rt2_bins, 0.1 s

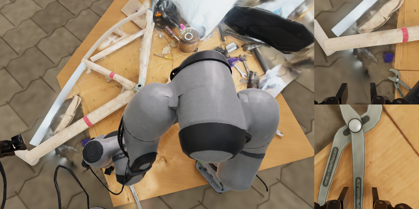R 208 117 19, 0 0 -100, 74 -67 0, 33. L 327 327 362, 17 0 -98, 0 -100 0, 33. Camera 57 -29 951, 32 -17 -93, -46 -89 0

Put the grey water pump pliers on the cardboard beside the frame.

0 128 128 128 128 128 128 159 128 128 128 128 128 128 158
